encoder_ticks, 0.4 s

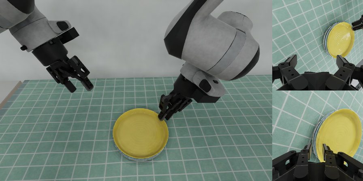R joints 11 16 14 -143 49 148 90, 377 -57 64, -19 42 -89, -38 80 46, 25. L joints 0 0 -1 -143 -32 127 3, 412 217 159, -18 -42 -89, -38 -80 46, 85. Camera 80 45 481, 71 0 -71, -1 -100 -1
2177,2225,2205,422,2611,3732,3071,25,2048,2052,2042,422,1681,3495,2081,85

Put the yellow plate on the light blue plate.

2147,2134,2163,412,2528,3636,3111,60,2048,2052,2042,422,1681,3495,2081,85
